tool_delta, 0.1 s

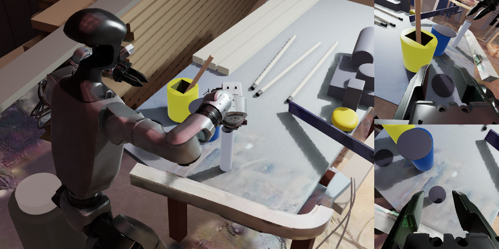R 109 781 916, 1 79 62, 100 2 -4, 44. L -145 819 1162, 87 30 -39, -31 -29 -91, 38. Camera 957, 0 65 76, 100 0 0

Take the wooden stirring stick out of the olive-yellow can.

R516501494496512498501 L494505509499491505499
